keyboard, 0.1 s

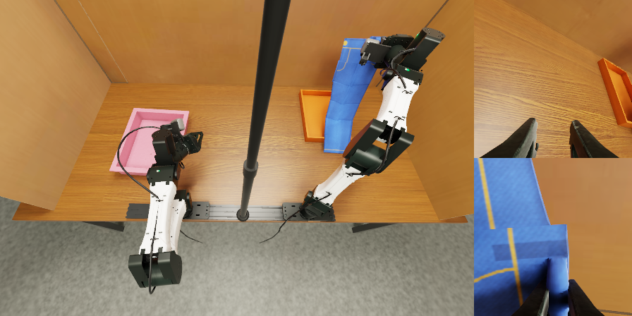R 519 418 680, 5 13 99, 1 -99 13, 12. L -141 638 427, 42 37 83, 79 -59 -14, 25. Camera 854, 1 89 46, 100 -2 0

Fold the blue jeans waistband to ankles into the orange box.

R> f8 w9 x12
